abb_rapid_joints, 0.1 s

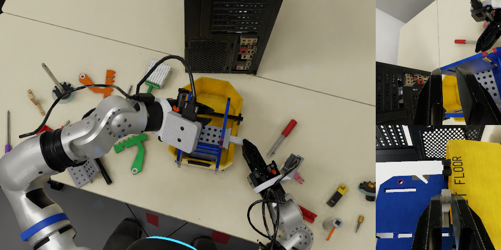R joints -26 -3 -42 12 98 74 -16, 347 -78 109, 73 68 0, -1 2 -100, 8. L joints -90 67 -48 -15 -42 30 -45, 325 12 280, 45 -73 -51, -75 0 -66, 15. Camera 81 -28 942, 31 10 -95, 30 -96 0
T_ROB_R: MoveAbsJ [-25.6,-2.6,-41.6,12.4,98.1,73.6,-16.3], vmax, fine, tool0;
T_ROB_R: g_MoveTo 8.4;
T_ROB_L: MoveAbsJ [-90.4,67.3,-48.4,-14.6,-41.8,29.8,-44.8], vmax, fine, tool0;
T_ROB_L: g_MoveTo 14.9;

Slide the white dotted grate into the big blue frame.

T_ROB_R: MoveAbsJ [-25.8,-2.3,-41.1,12.3,97.9,73.6,-16.8], vmax, fine, tool0;
T_ROB_R: g_MoveTo 0.0;
T_ROB_L: g_MoveTo 14.6;
